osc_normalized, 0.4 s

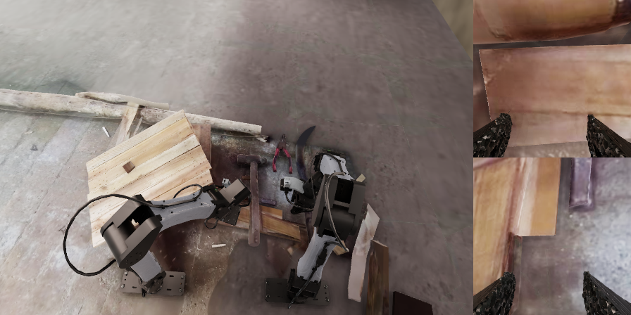R 279 -231 48, -21 39 -90, 96 -11 -27, 54. L 237 19 45, 30 -5 -95, -25 -97 -3, 62. Camera -144 -28 977, 55 2 -83, 6 -100 2

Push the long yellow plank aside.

[0.002, 0.000, 0.002, -0.007, 0.004, -0.003, -0.17, 0.007, 0.006, -0.003, 0.000, 0.000, 0.000, -0.33]
